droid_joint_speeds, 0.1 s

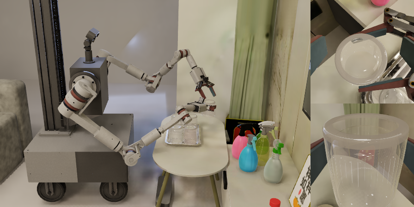R joints 139 -90 -102 -73 55 56 -38, 761 6 163, 62 75 -21, 77 -64 0, 71. L joints -152 -97 130 -80 -39 86 -3, 758 -6 218, 41 -53 -74, -79 -62 0, 77. Torso joints 0. Base. Camera 434 -1886 867, 0 94 -34, 100 0 0

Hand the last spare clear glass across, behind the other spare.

[0.00, 0.00, 0.00, 0.00, 0.00, 0.00, 0.00, 0.61, 0.10, 0.02, 0.03, -0.03, 0.04, -0.06, 0.00, 0.00, 0.000, 0.000, 0.000, 0.00]
